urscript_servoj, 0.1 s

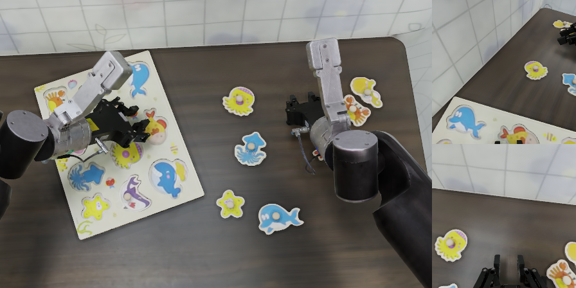R joints 22 27 -34 -93 61 45 -39, 547 -161 48, 70 8 -71, 11 -99 -1, 25. L joints -43 39 55 -73 -31 31 -35, 540 130 43, 40 -57 -72, -82 -57 0, 24. Camera 163 23 978, 32 -3 -95, -8 -100 0
servoj([0.3916, 0.4756, -0.5993, -1.6240, 1.0669, 0.7801, -0.6888]) # right
rq_move(164) # right
servoj([-0.7554, 0.6790, 0.9568, -1.2769, -0.5394, 0.5349, -0.6100]) # left
rq_move(166) # left

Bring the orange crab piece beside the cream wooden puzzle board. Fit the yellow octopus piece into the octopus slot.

servoj([0.3265, 0.6416, -0.5557, -1.6836, 1.0759, 0.7515, -0.5581]) # right
rq_move(163) # right
servoj([-0.7154, 0.5437, 0.9155, -1.3451, -0.5779, 0.6783, -0.3948]) # left
rq_move(164) # left
